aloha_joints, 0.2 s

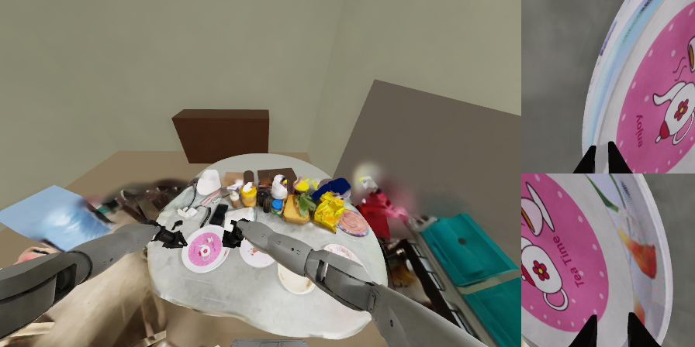R joints -39 -3 73 59 -119 -34 -38, 515 254 61, 0 54 -84, 0 -84 -54, 19. L joints 52 58 -95 -51 84 47 44, 519 485 47, 0 -56 -83, -1 -83 56, 7. Torso joints -143. Base. Camera 155 59 880, 77 1 -64, 1 -100 0
[0.901, 1.010, -1.652, -0.895, 1.472, 0.820, 0.771, 0.08, -0.689, -0.056, 1.274, 1.023, -2.071, -0.588, -0.661, 0.21, -0.143, 0.000, 0.000, 0.000]

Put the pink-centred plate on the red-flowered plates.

[0.903, 1.020, -1.650, -0.904, 1.473, 0.823, 0.750, 0.00, -0.689, -0.055, 1.276, 1.022, -2.069, -0.588, -0.660, 0.22, -0.143, 0.000, 0.000, 0.000]
